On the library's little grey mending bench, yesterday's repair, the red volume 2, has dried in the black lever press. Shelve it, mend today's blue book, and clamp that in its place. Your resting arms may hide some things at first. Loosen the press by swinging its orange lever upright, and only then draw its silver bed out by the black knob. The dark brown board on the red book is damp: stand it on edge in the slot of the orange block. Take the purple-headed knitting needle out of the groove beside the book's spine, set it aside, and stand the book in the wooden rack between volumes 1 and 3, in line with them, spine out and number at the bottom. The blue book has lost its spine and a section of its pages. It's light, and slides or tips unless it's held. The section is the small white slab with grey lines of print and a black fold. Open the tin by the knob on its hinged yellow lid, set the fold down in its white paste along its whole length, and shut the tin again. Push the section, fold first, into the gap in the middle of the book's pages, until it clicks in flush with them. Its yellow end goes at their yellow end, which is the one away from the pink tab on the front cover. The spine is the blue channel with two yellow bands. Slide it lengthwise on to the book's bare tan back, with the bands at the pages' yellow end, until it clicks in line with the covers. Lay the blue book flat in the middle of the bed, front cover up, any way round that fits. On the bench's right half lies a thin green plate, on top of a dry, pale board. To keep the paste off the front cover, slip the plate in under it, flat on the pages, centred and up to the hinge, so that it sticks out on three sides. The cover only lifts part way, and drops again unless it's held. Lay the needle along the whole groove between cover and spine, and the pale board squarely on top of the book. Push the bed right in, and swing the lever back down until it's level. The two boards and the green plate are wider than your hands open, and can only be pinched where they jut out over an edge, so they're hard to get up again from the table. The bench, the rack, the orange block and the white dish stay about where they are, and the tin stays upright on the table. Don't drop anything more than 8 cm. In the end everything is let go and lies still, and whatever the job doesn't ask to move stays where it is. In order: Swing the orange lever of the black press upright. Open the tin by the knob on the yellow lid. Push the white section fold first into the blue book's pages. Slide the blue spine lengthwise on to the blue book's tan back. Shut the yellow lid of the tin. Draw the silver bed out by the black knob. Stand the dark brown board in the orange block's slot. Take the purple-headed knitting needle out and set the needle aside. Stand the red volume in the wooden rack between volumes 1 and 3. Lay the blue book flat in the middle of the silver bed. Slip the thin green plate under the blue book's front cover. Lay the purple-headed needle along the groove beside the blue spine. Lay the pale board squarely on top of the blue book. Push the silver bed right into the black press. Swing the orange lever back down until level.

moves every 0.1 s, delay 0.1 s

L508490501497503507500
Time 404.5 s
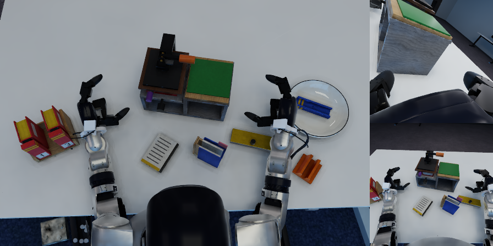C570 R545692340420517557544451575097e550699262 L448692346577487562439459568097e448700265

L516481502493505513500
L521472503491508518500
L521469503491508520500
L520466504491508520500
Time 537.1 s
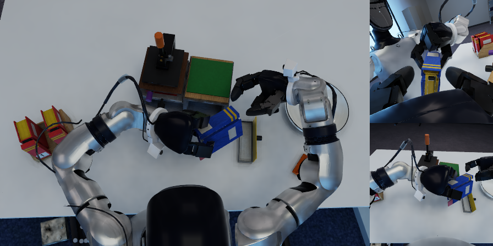C570 R530659319417495445446533578045e568659281 L510671304572568515552461424032e437659290

R499504498494504499505 L500496504
R501504500496504499505 L500496504
R503505503497504499505 L500496504
R505505504498504498500 L500496504
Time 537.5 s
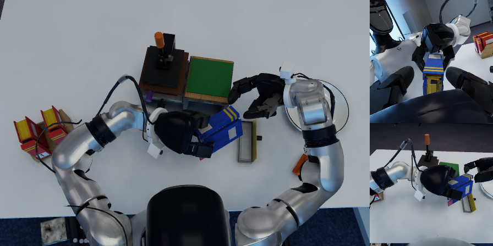C570 R529659317417494445447536576046e568659280 L510671304572568515552461424032e437659290

R505505504498504498500 L500497503
R505506504498504498500 L500497502
R505506504498504498500 L500498502
R505505504498504498500 L500498501
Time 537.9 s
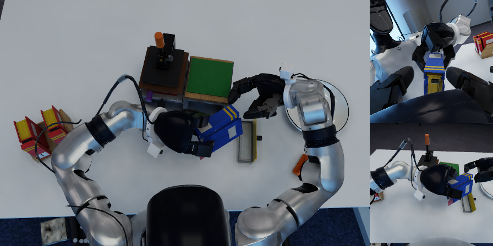C570 R529659317417494445447536576046e568659280 L510670305572567516553461425032e437659290

R505505504498504498500 L500498501
R505506504498504498500
R505506504498504498500 L500499501
R504505504498504498500 L500499501
R505506504498504498500 L500499502
R505506504498504498500 L500499502
R505505504498504498500
R505505504498504498500
R504506504498504498500
R505506504498504498500
R505505504498504498500
R505506504498504498500
R505506504498504498500
R504505504498504498500
R505505504498504498500
R504506504498504498500
R504506504498504498500
R505505504498504498500
R505505504498504499500
R502507504497505498500
R499508504497506497500
R497508503497506496500
R497508503497506496500
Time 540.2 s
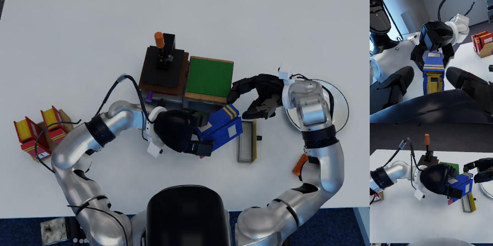C570 R528659317416495446448537577046e568659280 L510670305572567516553461425032e437659290

R497507502497505497500
R498506501497504498500
R498506501498504499500
R498506501498504499500
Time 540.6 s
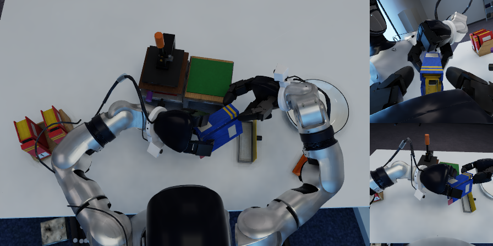C570 R526660316415496448450539578046e568659280 L510670305572567516553461425032e437659290

R498505501498503499500
R499505502498503499500
R501505503498503499500
R502505504498504499500
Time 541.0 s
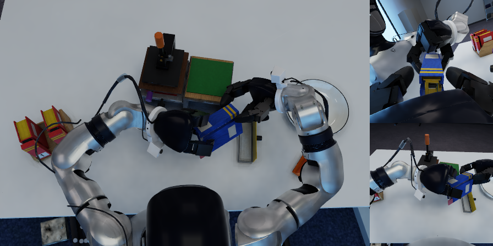C570 R524660315415496448450538578046e569659279 L510670305572567516553461425032e437659290

R503505504498504498500
R503505504498503499500
R504506504498503499500
R504506504498503499500
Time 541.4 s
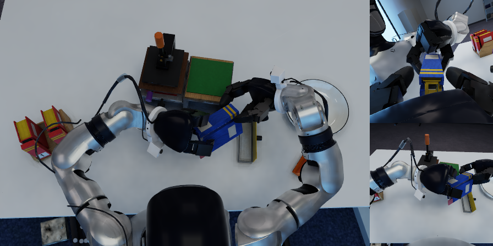C570 R524660315415495448450538578046e569660279 L510670305572567516553461425032e437659290

R504506505498504498500
R504506505498504498500
R504506505498504498500
R504505505498504498500
R504505505498504498500
R504506505498504498500
R504506505498504498500
R504506505498504498500
R504506505498504498495
R504506505498504498495
R505506505498504498491
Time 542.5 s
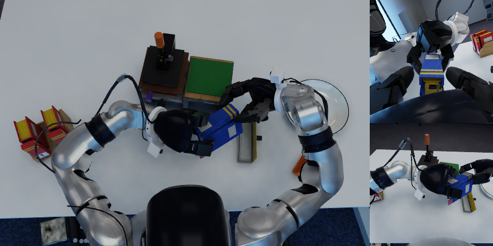C570 R524660315415495448450538578046e568660279 L510670305572567516553461425032e437659290

R505505505498503499491
R504504503498502499491
R504504503499502499491
R503503502500501499491
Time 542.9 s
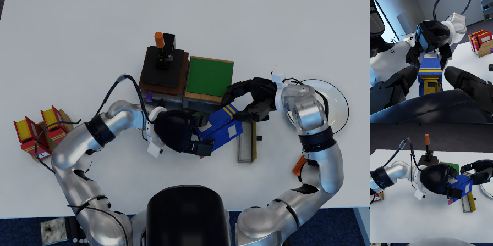C570 R524660316414494449452540578038e568660279 L510670305572567516553461425032e437659290

R503503502500501499491
R503503502499501499491
R503503502499502499491
R503503502499502499491
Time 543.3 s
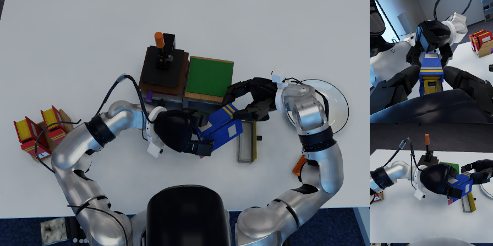C570 R525660316414494449451539578031e568660280 L510670305573567516553461425032e437659290

R502503502499502499495
R502503502500502498495
R502503502500502499495
R502503502500501499505
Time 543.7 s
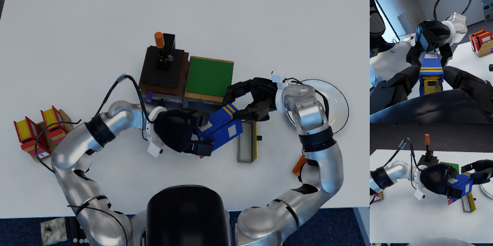C570 R525660316414494449451540578031e568660280 L510670305572567516553461425032e437659290

R502502502
R502502502
R502503502
R502503502
R503502502499502499490
R503502503
R504503503
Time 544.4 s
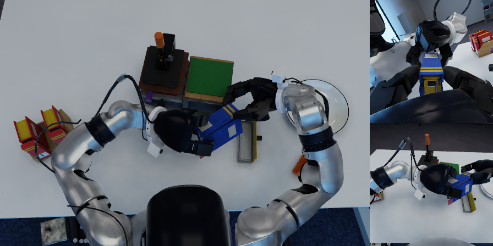C570 R525660316414494449451539578031e568660279 L510670305572567516553461425032e437659290

R504503503
R503503503
R503502502
R503502502
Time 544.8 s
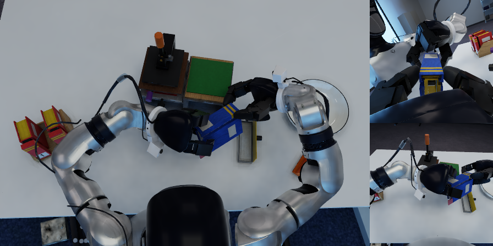C570 R525661316414494449451540578031e568660280 L510670305572567516553461425032e437659290

R502502502
R503502502
R503502502
R503502502
R502502502
R502502502
R502502502
R502502502
R502502502
R502502502
R502502502500501498526
R502502502500501499526
R501502501500501499519
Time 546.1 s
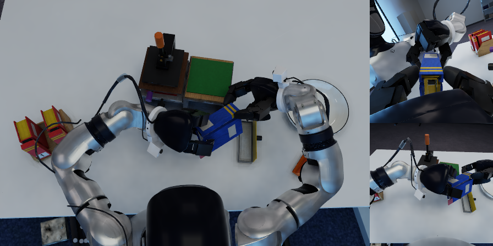C570 R525661316414495450452540578036e568659280 L510670305572567516553461425032e437659290

R501501501500500500513
R501501500500500500509
R501501500500500500507
R500501500500500499506
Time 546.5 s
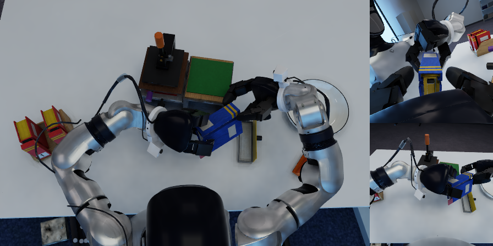C570 R526661317414495450452540578046e568659280 L510670305572567516553461425032e437659290

R500501500500500499506
R501499500501499500507
R503496500502497501506
R509496503501498501508
R514498507501499500508
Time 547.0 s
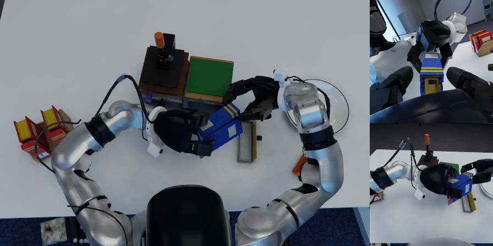C570 R526660317415495448450538578049e568659280 L510670305572567516553461425032e437659290

R522501512500500499511
R527502515500500499510
R529505516501507495509 L501500505496495495490
R529507515503513490507 L502500510492491489490
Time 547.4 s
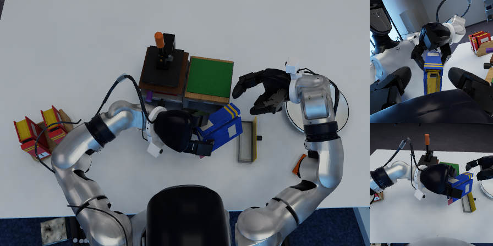C570 R533659321415496448450537578054e567657281 L510670305573567516553460425032e437660290

R526506512504515488506 L503499514489488485490
R524504512505515489505 L504497514490487484490
R515503508503510493505 L504496514490487484490
R507502504501505496505 L504496514490488484490
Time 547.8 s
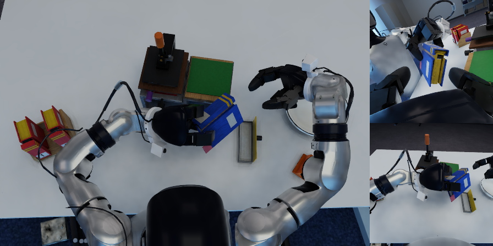C570 R541661325408508463468538587055e568655280 L511671310580556520555443439032e436666288

R502501501500501499505 L504496514490488484490
R502500500500501499505 L503496513490487484490
R502500500500501499505 L503495514490487484490
R501500501500500499505 L504495512491488484490
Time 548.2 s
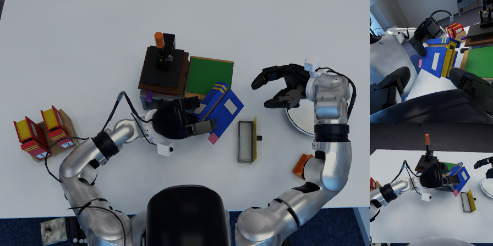C570 R542661326407510465471538588055e568655280 L512670315586543527551426456032e436673286

R500501500500500499505 L504496512491488484490
R500501500500500500505 L503497512490487484490
R500502500500500500505 L503496512490488484490
R500501500500500500505 L503496512490488484490
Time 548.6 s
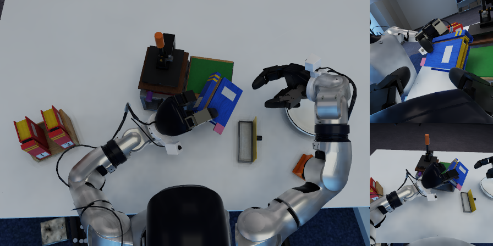C570 R542661326407510465471538588056e568655280 L513669321588529537540412474032e440681284

R500501500500500500505 L503497511491488484490
R500501500500500500505 L503499511491488485490
L504500511491488485490
L504502511491488485490
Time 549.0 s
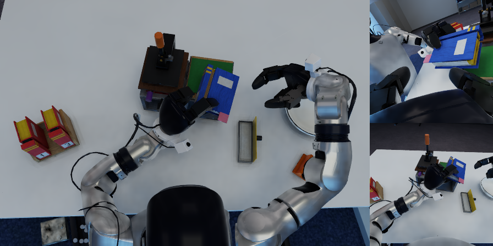C570 R542661326407510465471538588056e568655280 L514668326586517548524403490032e445687282

L503502506494492490490
L502503505496494493490
L503503503496495494490
L505504502496495493490
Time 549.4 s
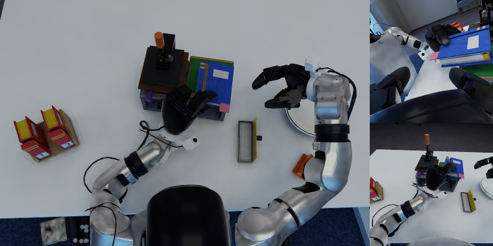C570 R543661326407510465471538588056e568655280 L514669331581510558510401502032e451691280

L504505500497497494490
L504506499498498496490
L504507498499499497490
L505504496
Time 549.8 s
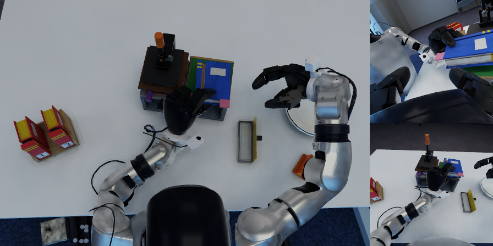C570 R543661326407510465471538588056e568655280 L513671333578507562504400507032e454693279

L505502494
L505500493e504504496
L506500492
L506499492502503500490
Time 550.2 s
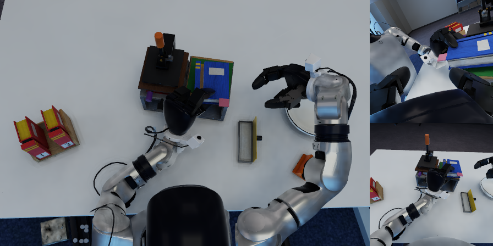C570 R542661326407511465471538588056e568655280 L513672333577507564502400508032e455694279

L506498492502503501490
L507499492502503501490
L507499492502503501490
L506499492502503500490
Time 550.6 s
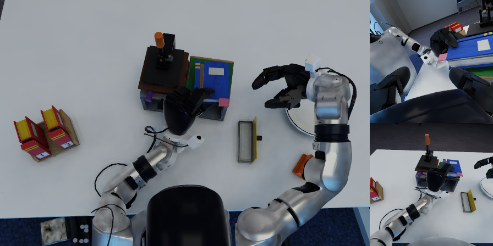C570 R542661326407511465471538588056e568655280 L513672333577507564502400508032e455694278

L506498492502503500490
L506498491502503500490
L507498491502503500490
L507498491502503500490
L507498491502503501490
L506498492502503501490
L506498491502503501490
L506498491502503500490
L507498491502503500490
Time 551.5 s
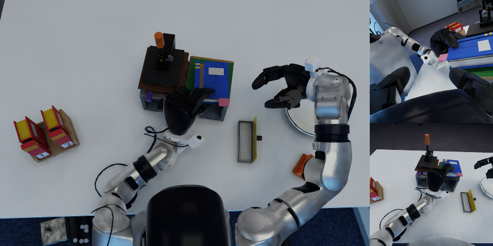C570 R542661326407511465471538588056e568655280 L513673334576507564502400509032e456694278

L507498491502503501490
L506498491502503501490
L506498491502503501490
L506498491503504500490
L507498491502503500490
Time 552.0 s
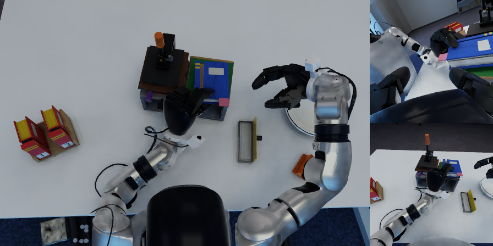C570 R542661326407511465471538588056e568655280 L513672333576507564502400509032e456694278

L506499492502503501490
L506499492502503501490
L506498491502504501490
L507498491502504501490
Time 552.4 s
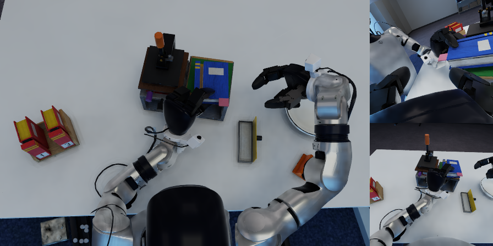C570 R542661326407511465471538588056e568655280 L513672334576507564502400509032e456694278

L507498492502503500490
L507498491502503500490
L506498492502503500490
L506498492502503501490
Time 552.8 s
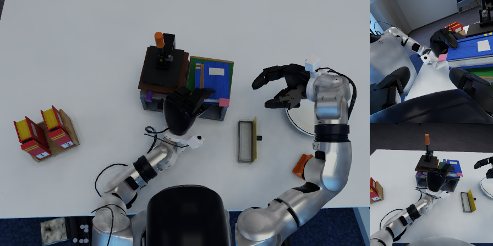C570 R542661326407511465471538588056e568655280 L513672333577507564502400509032e456694278

L506498492502503501490
L506498492502503501490
L506498492502503500490
L506498491503503500490
L506498492502503500490
L505499493502503500490
L505499494
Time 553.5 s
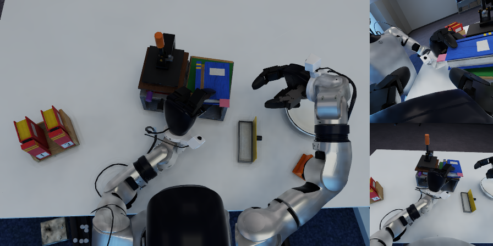C570 R542661326407511465471538588056e568655280 L513672333577507564502400508032e456694278

L505499494
L504499494
L504499494
L504499494
L504499494
L504499494
L504500495
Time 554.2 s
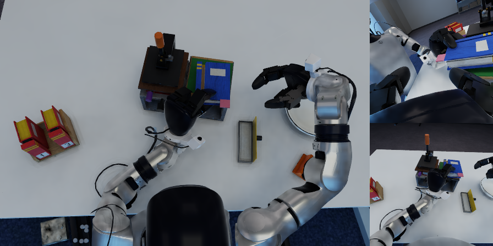C570 R542661326407511465471538588056e568655280 L514672332578506563502400507032e456694278

L503500497
L502500498
hold
hold
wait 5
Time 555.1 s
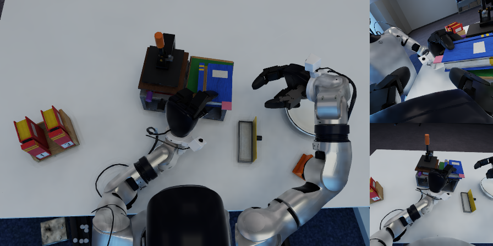C570 R542661326407511465471538588056e569655279 L515672331578506562502400507032e456695278

R505512500505502495500 L499504501
R511525501511504491500 L498509501500499501490
R511529500516504489496 L499511501
R507524501519504489500 L499511501
R505520497521505492492 L499508501
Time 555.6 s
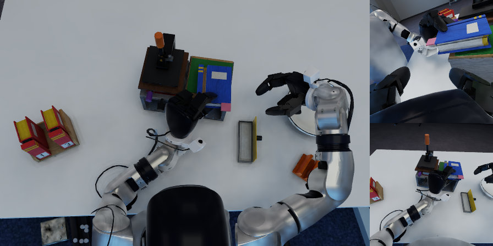C570 R547673326407527474482529594056e572660273 L514674331578506563502400506032e456695277

R504518493522506494493 L500506501
R503515488523506496489 L500504501
R503510487525506498491 L500502501
R504509486526506499488
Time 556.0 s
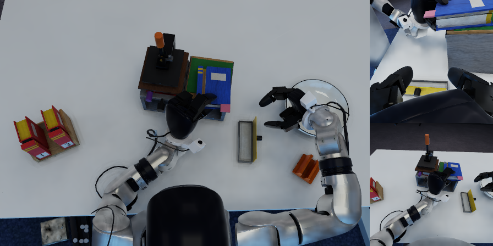C570 R549685321408536487491513599048e576663262 L514676331578506562503400506032e456695277

R505507486526507499491
R508509485526507498494 L500502500500500501530
R510511485526507498500e495522470 L500502500500500501530
R512513486523506497500e492527475 L500501500500500501524
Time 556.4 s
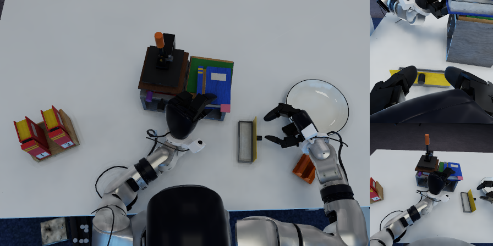C570 R552693314407537506501488599039e577667249 L514676331578506562502400506036e456695277

R513515486520506496500 L500502501499500501517
R510514489514504495500 L500503502499500501512
R505514492510503496500 L499504502499499501509
R502509495505501497500 L499504502499499502507
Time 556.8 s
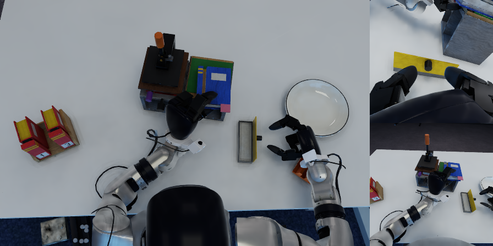C570 R555699310409535520508466594039e574675242 L514675331578504562502400505050e456695277

R501507496 L499503503498499502506
R500503498 L495503499498499502506
R500503498 L490503496498499501506
R500503498 L484501490499500501506
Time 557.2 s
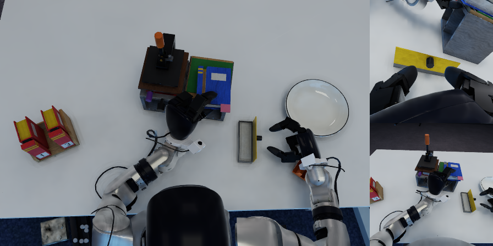C570 R555700310409536522508463592039e573677242 L514676331578506563503400506051e455695276

R500503498 L483499487500500501505
R500503498 L485498489500500501505
R500503498 L492497489500505501505
R501502498 L495499490500508501505
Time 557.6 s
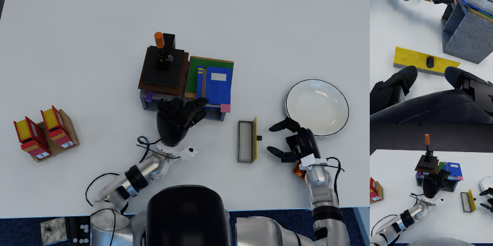C570 R555700310409536522508463593039e573677242 L509675326578506562503400506052e450696273

R501502499 L497500490499510501505
R500501499 L497501491499508501505
L498501494499506501505
L500501495499507502505
